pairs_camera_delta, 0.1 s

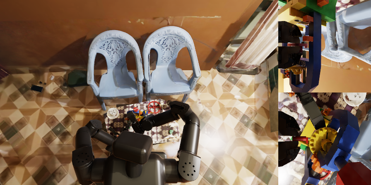R 4 253 1245, 5 1 100, 85 -53 -4, 11. L -50 226 1288, 53 -76 38, 0 -44 -90, 7. Camera 1405, -1 -43 -90

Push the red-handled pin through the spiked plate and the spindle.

R: position x=-3 y=-6 z=+2 rotation rx=+0.5 ry=+0.0 rz=-0.4 grip=-11 | L: position x=+0 y=+0 z=+0 rotation rx=+0.0 ry=+0.0 rz=+0.1 grip=-7
